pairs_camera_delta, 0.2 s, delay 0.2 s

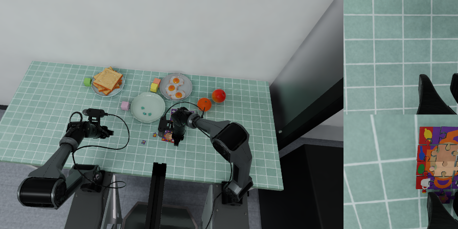R 30 108 1032, -2 47 88, 19 -87 46, 23. L -320 81 965, 2 14 99, 99 10 -3, 27. Camera 979, 2 -46 -89

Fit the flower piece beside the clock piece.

R: position x=-3 y=-11 z=-7 rotation rx=-0.1 ry=+0.1 rz=-0.1 grip=-1 | L: position x=+0 y=+0 z=+0 rotation rx=+0.0 ry=+0.0 rz=+0.1 grip=+1
